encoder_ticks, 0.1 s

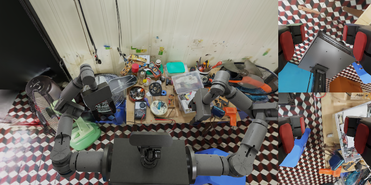R joints 5 54 29 -100 92 117 -26, 381 -327 196, 15 0 -99, 99 0 15, 106. L joints -158 -76 135 -91 -77 126 -101, 377 304 173, -16 -10 -98, 51 -86 0, 106. Camera -133 34 1333, 52 2 -85, 3 -100 -1
2101,2668,2379,905,3093,3379,1753,106,250,1185,3587,1013,1169,3480,904,106

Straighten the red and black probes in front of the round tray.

2101,2650,2381,917,3092,3382,1721,106,250,1185,3587,1013,1169,3480,904,106
